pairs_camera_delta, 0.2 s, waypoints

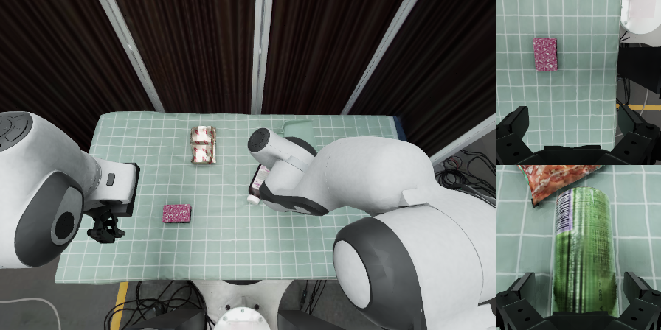R 185 49 924, 49 34 81, 4 91 -41, 85. L -274 105 588, 0 44 90, 2 90 -44, 85. Camera 888, 2 -41 -91

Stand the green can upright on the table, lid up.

R: position x=-2 y=+4 z=-1 rotation rx=-0.3 ry=+0.0 rz=-0.1
